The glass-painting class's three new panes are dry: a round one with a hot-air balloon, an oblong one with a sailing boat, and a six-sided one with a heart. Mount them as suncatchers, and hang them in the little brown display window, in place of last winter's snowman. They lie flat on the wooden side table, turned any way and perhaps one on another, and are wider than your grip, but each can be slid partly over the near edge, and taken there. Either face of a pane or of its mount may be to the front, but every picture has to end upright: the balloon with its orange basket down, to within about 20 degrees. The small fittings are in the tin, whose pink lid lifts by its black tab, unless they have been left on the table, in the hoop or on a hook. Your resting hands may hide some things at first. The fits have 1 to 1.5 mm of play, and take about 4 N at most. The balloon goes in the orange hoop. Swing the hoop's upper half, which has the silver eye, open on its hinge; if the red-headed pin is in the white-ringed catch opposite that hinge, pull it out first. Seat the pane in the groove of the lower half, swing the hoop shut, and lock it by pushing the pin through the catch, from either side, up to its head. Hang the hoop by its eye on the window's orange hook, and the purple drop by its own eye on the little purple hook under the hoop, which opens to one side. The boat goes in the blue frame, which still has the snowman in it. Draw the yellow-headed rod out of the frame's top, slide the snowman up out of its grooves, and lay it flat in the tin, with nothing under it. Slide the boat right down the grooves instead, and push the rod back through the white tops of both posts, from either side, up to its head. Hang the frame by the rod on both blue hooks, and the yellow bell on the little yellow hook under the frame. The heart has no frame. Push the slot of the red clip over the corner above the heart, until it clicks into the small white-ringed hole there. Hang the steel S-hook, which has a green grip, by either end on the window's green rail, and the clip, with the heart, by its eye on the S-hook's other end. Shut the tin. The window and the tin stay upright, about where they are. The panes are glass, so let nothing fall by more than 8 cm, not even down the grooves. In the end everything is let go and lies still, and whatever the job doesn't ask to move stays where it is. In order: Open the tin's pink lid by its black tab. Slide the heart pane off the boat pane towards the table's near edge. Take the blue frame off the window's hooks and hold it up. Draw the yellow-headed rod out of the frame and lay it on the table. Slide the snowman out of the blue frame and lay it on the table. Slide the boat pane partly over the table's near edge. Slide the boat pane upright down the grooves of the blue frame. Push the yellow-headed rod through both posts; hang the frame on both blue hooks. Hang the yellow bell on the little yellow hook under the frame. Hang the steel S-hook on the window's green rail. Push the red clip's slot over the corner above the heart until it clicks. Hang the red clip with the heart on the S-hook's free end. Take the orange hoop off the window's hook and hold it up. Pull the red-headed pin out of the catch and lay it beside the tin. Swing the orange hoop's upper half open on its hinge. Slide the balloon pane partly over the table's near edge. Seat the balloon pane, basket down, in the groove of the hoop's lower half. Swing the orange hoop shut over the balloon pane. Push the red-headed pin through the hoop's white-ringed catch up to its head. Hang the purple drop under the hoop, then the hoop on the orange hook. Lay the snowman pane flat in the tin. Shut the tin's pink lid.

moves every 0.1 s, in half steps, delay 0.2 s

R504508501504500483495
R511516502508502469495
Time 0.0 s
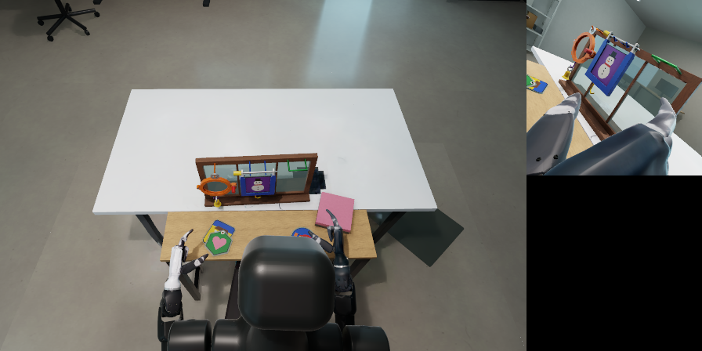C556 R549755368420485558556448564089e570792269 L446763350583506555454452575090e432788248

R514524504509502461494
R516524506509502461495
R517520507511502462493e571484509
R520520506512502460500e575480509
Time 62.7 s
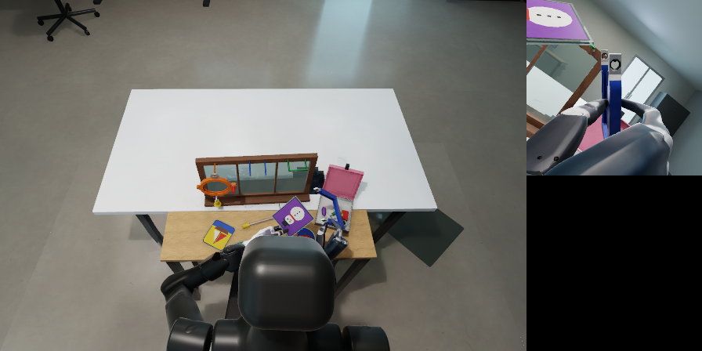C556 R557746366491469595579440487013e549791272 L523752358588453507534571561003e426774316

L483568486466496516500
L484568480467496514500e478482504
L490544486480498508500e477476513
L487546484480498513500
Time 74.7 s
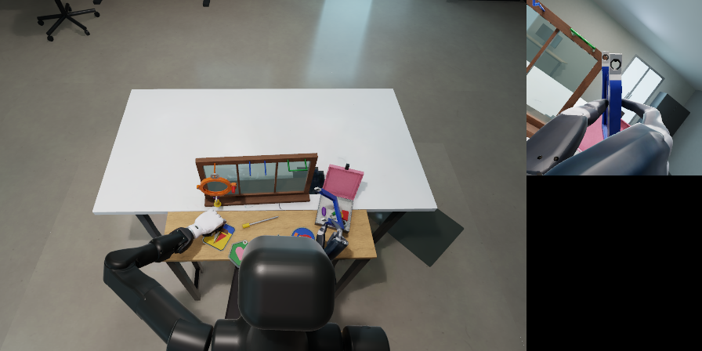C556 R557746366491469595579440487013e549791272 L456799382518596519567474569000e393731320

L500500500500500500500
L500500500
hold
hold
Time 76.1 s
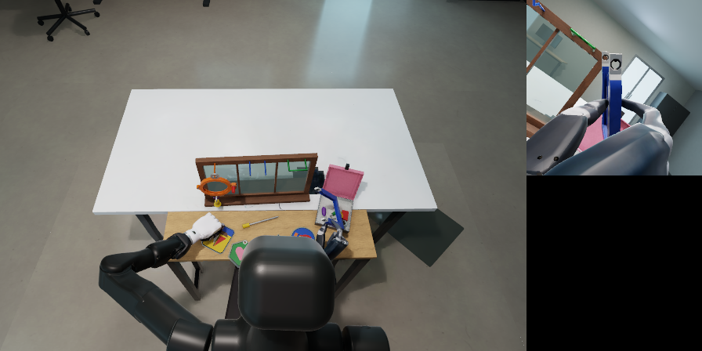C556 R557746366491469595579440487013e549791272 L454799376520596520568471568000e390731316

L476512460e480504465
L476512460e481504463
L474512459
L477512463
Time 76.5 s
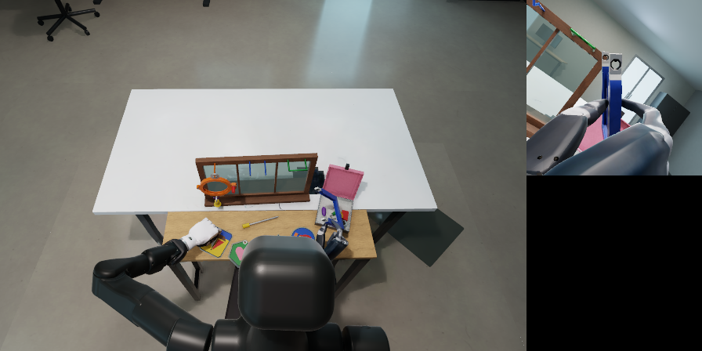C556 R557746366491469595579440487013e549791272 L451799370520596521568471568000e387730311

L481512468
L483512472
L486512478
L487512480
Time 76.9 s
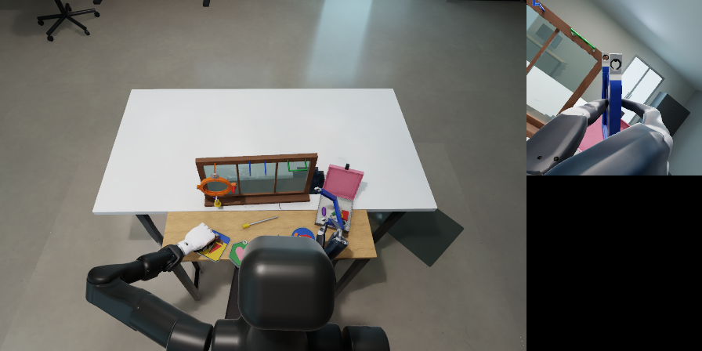C556 R557746366491469595579440487013e549791272 L449799366520596520568471568000e385730307

L487512480
L485512476
L485512476e489506476
L487512480e491508477
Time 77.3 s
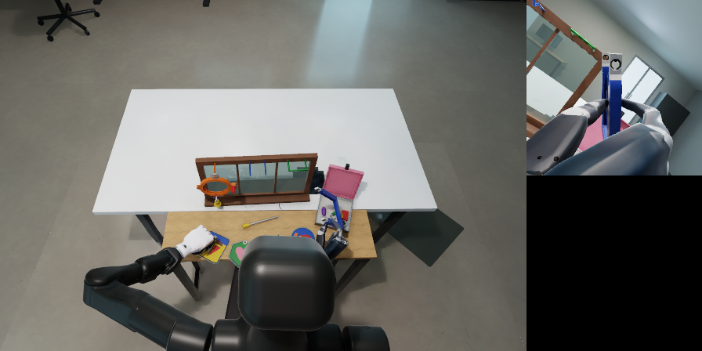C556 R557746366491469595579440487013e549791272 L448799364520596521568471568000e384729306

L488512485
L492512487
L492512490
L492512490
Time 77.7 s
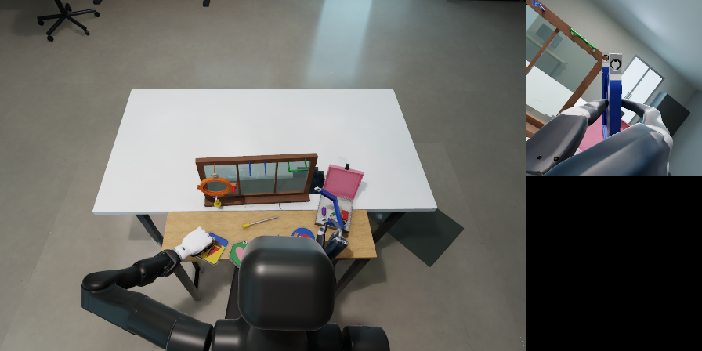C556 R557746366491469595579440487013e549791272 L447799362520596521567471568000e383730303

L492512490
L492510490
L494510491
L494510491
L494510491
L494510491
L488510485
L484510477
L482510473
L482510476
L486510478
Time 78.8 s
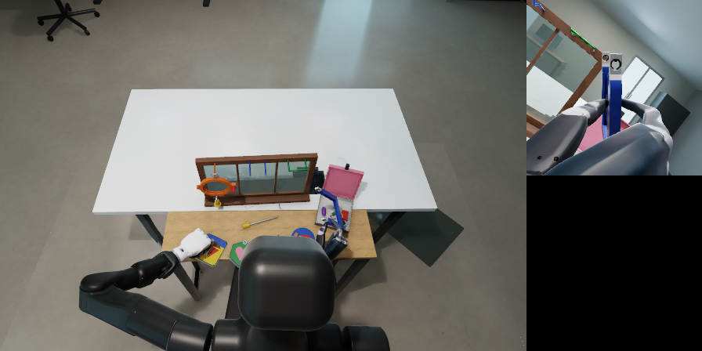C556 R557746366491469595579440487013e549791272 L445799360520596521567471568000e382729302

L487510480
L486510478
L486510478
L488510482e493504481
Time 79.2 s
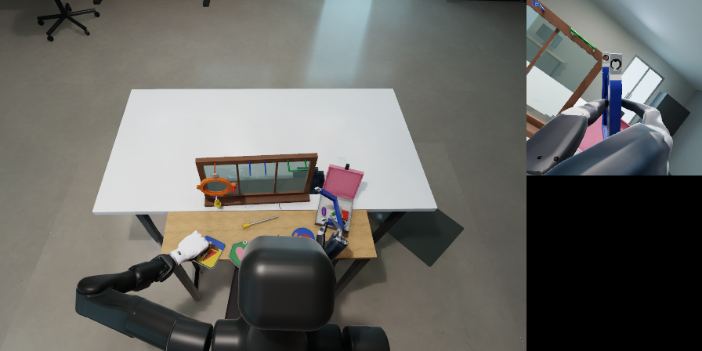C556 R557746366491469595579440487013e549791272 L443799358520596521567471568000e381728299

L492510487e496506485
L495510489
L496510492
L496510492
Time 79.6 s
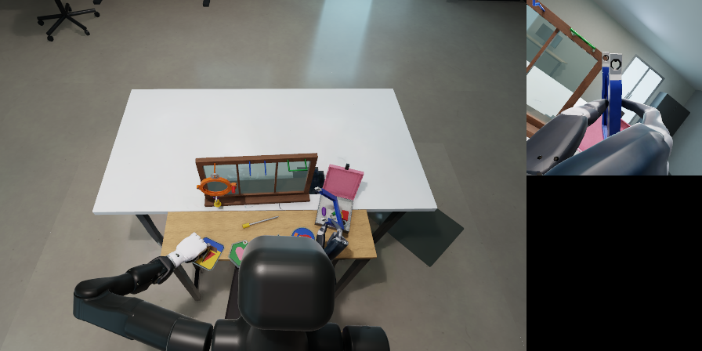C556 R557746366491469595579440487013e549791272 L442799356520596521567471568000e380728298

L496510492
L496510492
L496510492
L496510492
L496494495
L495478497
L495448497494494494514
L497418505497486486513
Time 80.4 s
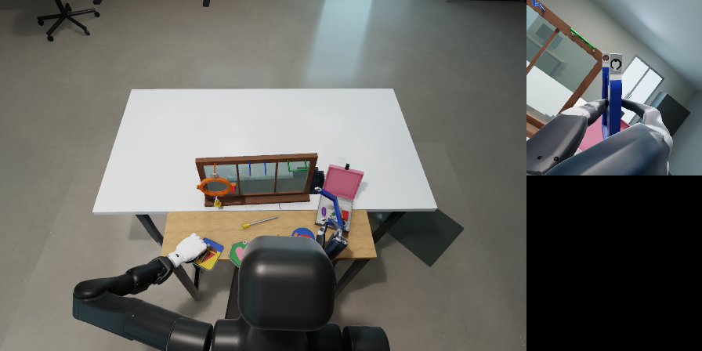C556 R557746366491469595579440487013e549791272 L442799355519597518568474569000e380726296

L497426512496478481517
L494446520494474477512
L490466519492472476516
L491470518493470474513
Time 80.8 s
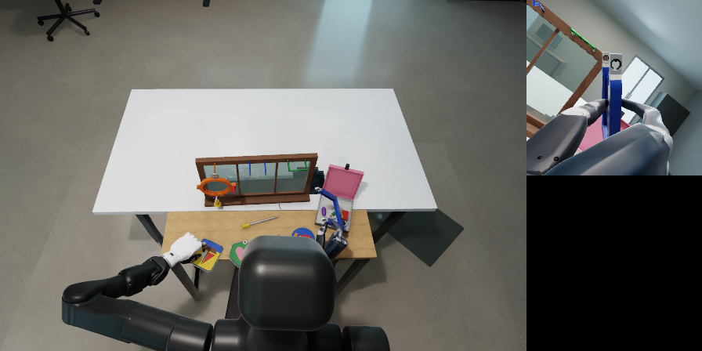C556 R557746366491469595579440487013e549791272 L440790353527596512554475580015e378721293

L487472516491470475509e496502478
L486474514491470475505
L482478512489468476500
L482480509489468476500
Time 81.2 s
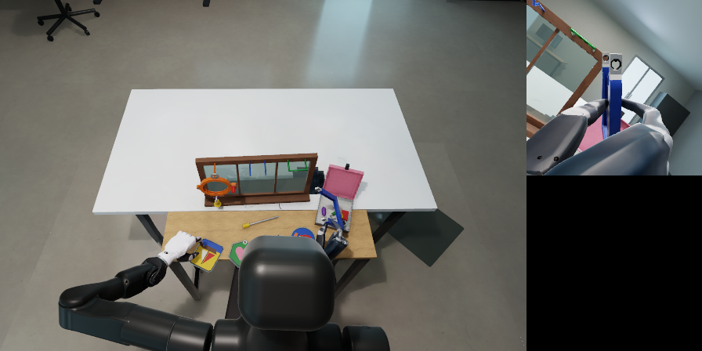C556 R557746366491469595579440487013e549791272 L438787354541591510532476592025e377720290

L480478513491470477500
L478478514490470479500
L477480513490468479500
L476482511490468479500
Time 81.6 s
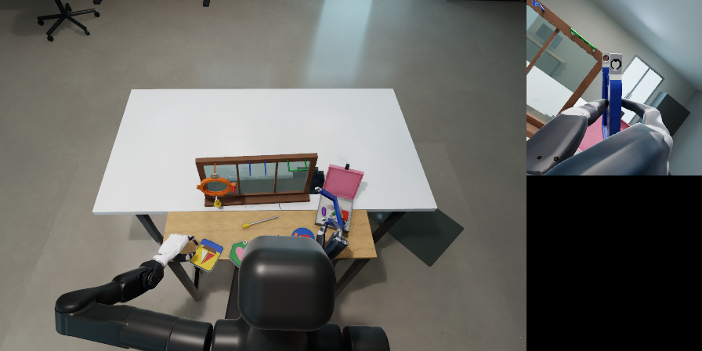C556 R557746366491469595579440487013e549791272 L435786354553584508509485598025e376720287

L473486508489468481500
L471486507489468481500
L472488506489468481500
L473488504488468482500
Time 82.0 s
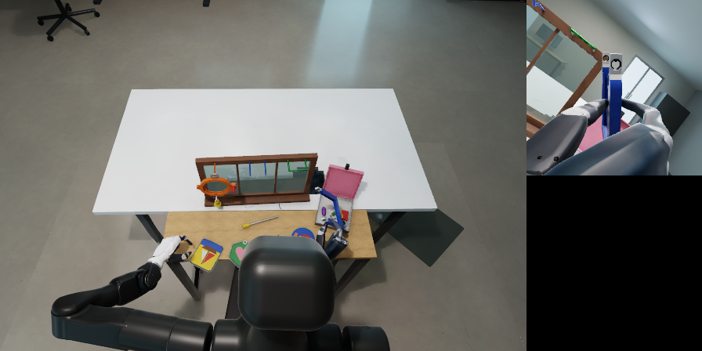C556 R557746366491469595579440487013e549791272 L430786353563577511486497599025e376718285

L473490501486468481500
L473492501488468482500
L472494498487468484500
L477494495485470483500
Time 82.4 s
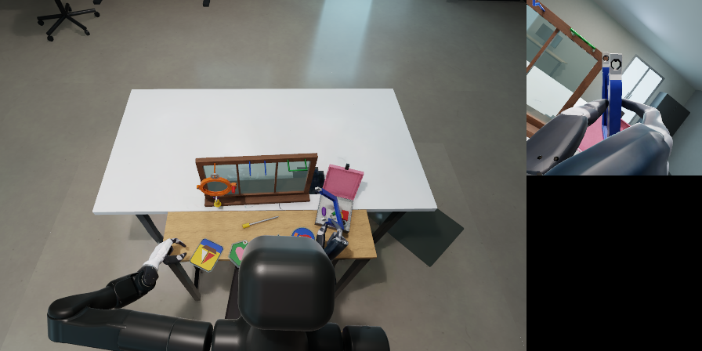C556 R557746366491469595579440487013e549791272 L426786352570570516465514593025e375716283

L477496492485470483500
L475496491484470485500
L478498490484470485500
L479496488484470485500
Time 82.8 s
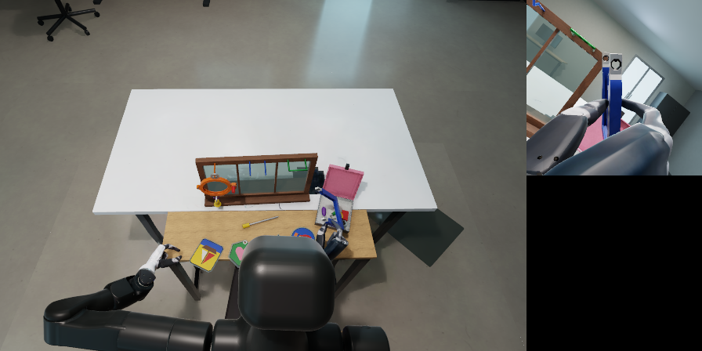C556 R557746366491469595579440487013e549791272 L422788348575563521450533580025e375713281

L486500488483472482500
L491502489483472482500
L503506492486474478500
L511508495488476475500
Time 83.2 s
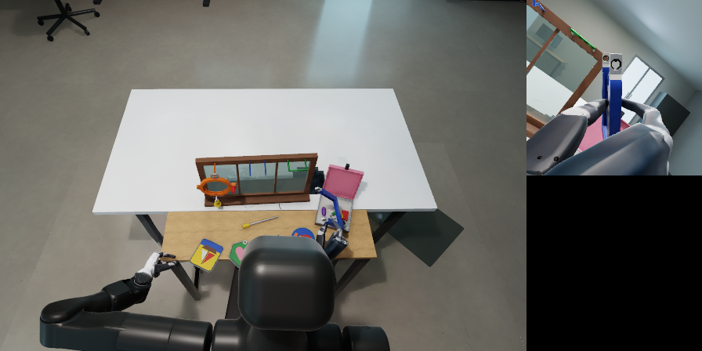C556 R557746366491469595579440487013e549791272 L420789344578557527441551562025e375712280

L518512498490476472500
L526514500489478469500
L527516499489478469500
L526514500491478470500
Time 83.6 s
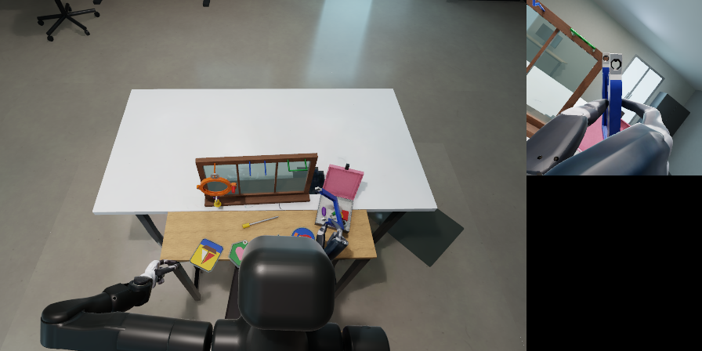C556 R557746366491469595579440487013e549791272 L423792341582544536443568546025e375714280

L526514500489478469500
L523514501489478469500
L522510503489476469500
L522510503489476469500
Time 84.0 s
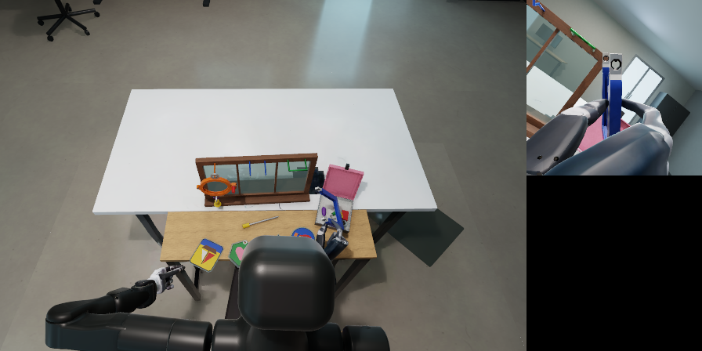C556 R557746366491469595579440487013e549791272 L427795340584530545454583531025e375718280

L522508503489476469500
L521508502488476471500
L519508501490478472500
L516506501492478473500
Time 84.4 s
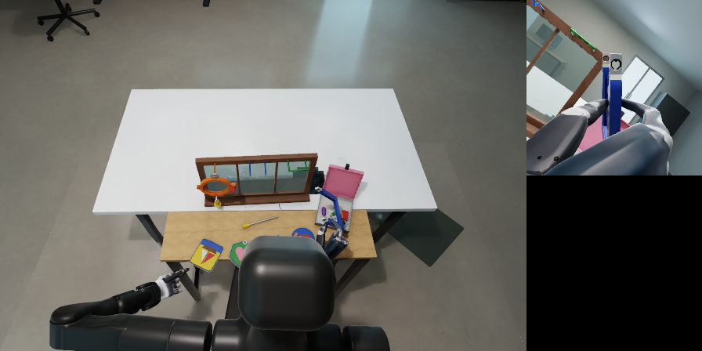C556 R557746366491469595579440487013e549791272 L431797339580516557470594516025e375722279

L509502504495486482500
L509502504493486481500
L511502505492480476500
L511502505495486482500
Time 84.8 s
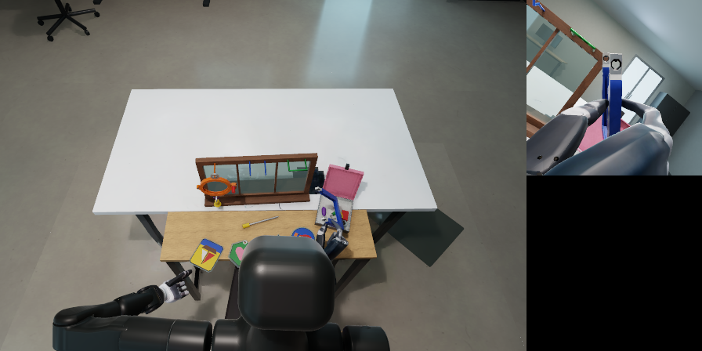C556 R557746366491469595579440487013e549791272 L433798339575508566483598507025e376726278

L509502504493484481500
L509502504491478475500
L509500504495486482500
L506500506499496494500
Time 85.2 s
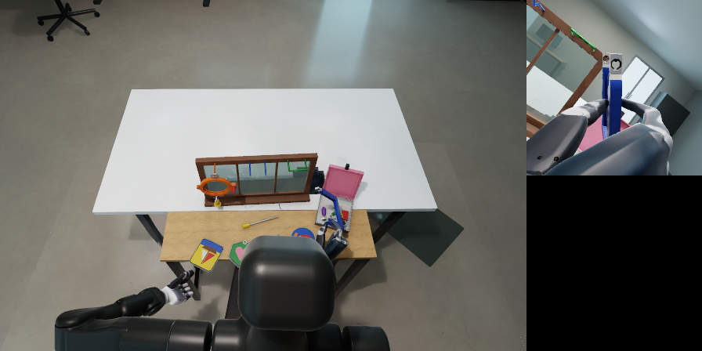C556 R557746366491469595579440487013e549791272 L434799338566501575499600499025e376728277

L501496510
L502494511
L503494509
L503494509
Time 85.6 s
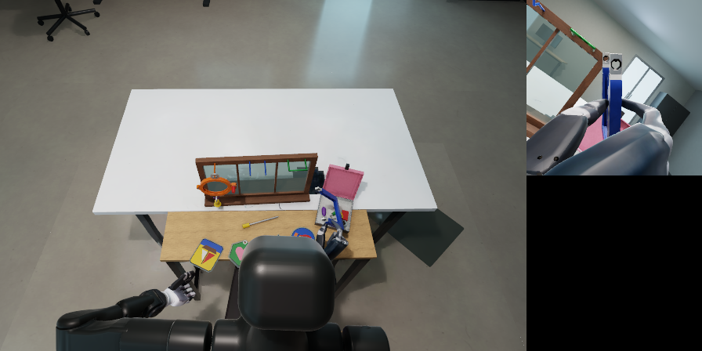C556 R557746366491469595579440487013e549791272 L435800338565500576501600498025e376729277

L503496507
hold
hold
hold
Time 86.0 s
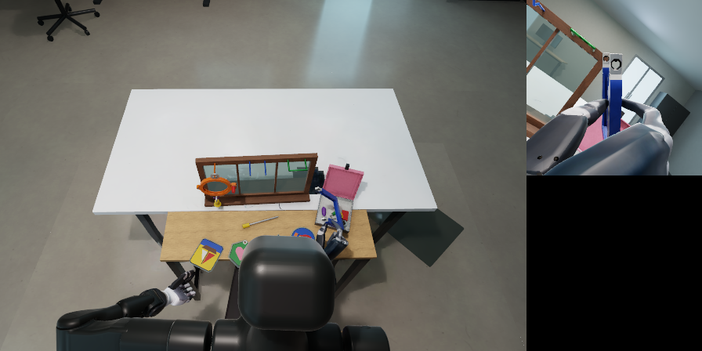C556 R557746366491469595579440487013e549791272 L435800339564500577501600498025e376729277

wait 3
L512496511
L522494522
L527490528
L524490525
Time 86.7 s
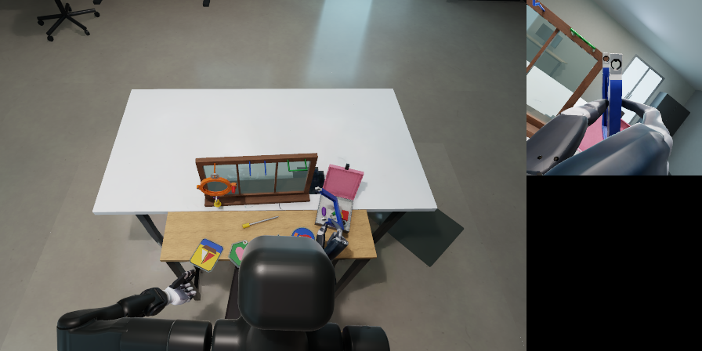C556 R557746366491469595579440487013e549791272 L437800340564501577501600497025e377730278

L520492520
L515494517
L507494512
L505496511
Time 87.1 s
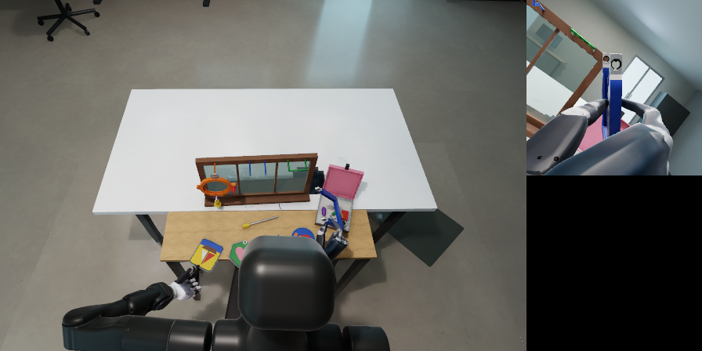C556 R557746366491469595579440487013e549791272 L441798344564501576502600498025e377733280

L507498512
L510500514e506520499
L510498514e505520496
L507498507
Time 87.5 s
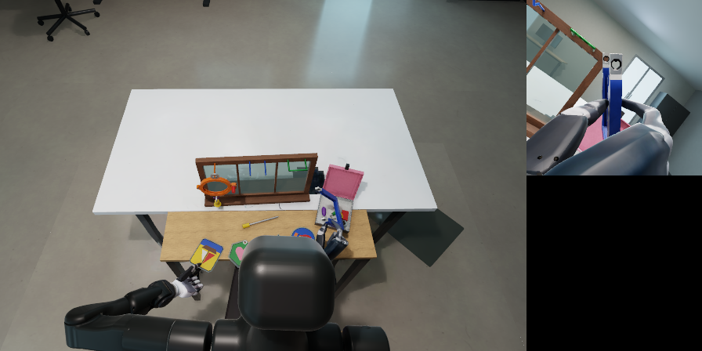C556 R557746366491469595579440487013e549791272 L442798346564500577501600499025e378735281

L502504497
L501504496
L501504496
L499502497
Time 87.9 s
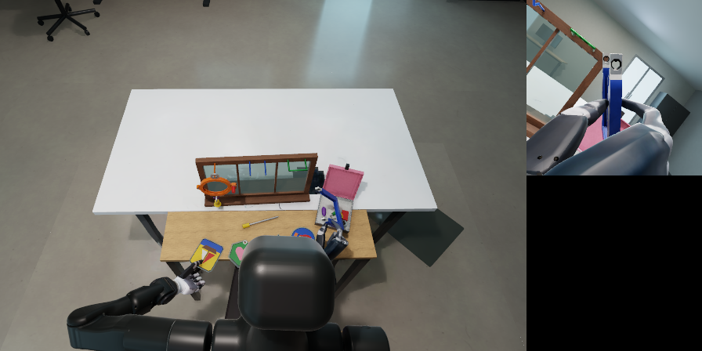C556 R557746366491469595579440487013e549791272 L443797347564499577502600499025e379737281

hold
hold
L500500500500502500471
L500500500500502500471
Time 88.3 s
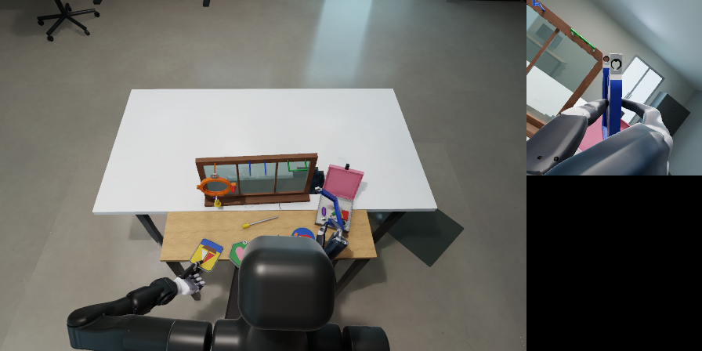C556 R557746366491469595579440487013e549791272 L443797347564500577502600499025e379737281

L497500501500500500492
hold
hold
hold
